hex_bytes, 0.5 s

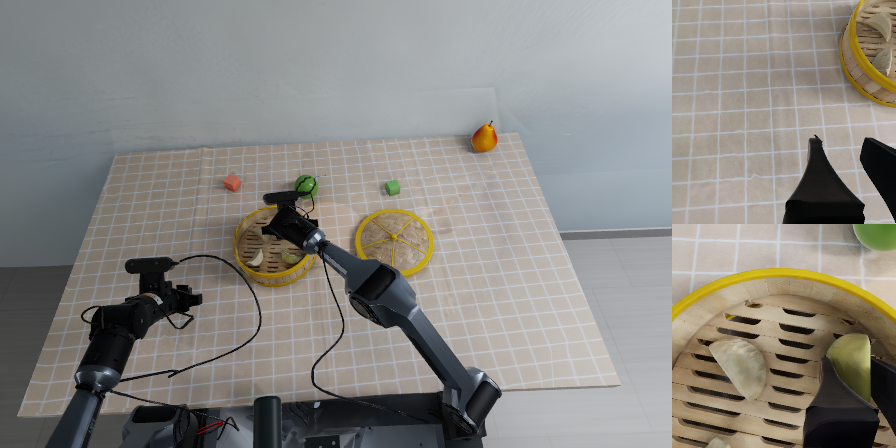R -136 885 552, -7 88 46, 99 0 15, 28. L -353 766 317, -2 83 56, 100 0 4, 34. Camera 933, -1 84 54, 100 2 0

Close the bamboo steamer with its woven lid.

80C80A7FF7E57F57F8957800800800800800800A76
